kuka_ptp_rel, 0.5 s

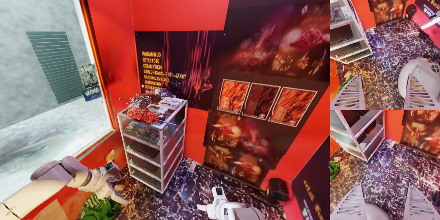R joints -67 0 1 -101 1 -55 0, 439 -226 -214, 48 1 -88, -1 -100 -2, 119. L joints 61 52 7 -119 -6 55 -48, 438 247 -53, 28 -35 -89, -78 -62 -1, 119. Base. Camera 59 25 644, 87 0 -50, 0 -100 0

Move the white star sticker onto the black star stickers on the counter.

R: GRIP(118.9)
L: PTP_REL {A1 -17.67, A2 20.31, A3 9.94, A4 -2.14, A5 5.03, A6 -20.42, A7 -24.50}
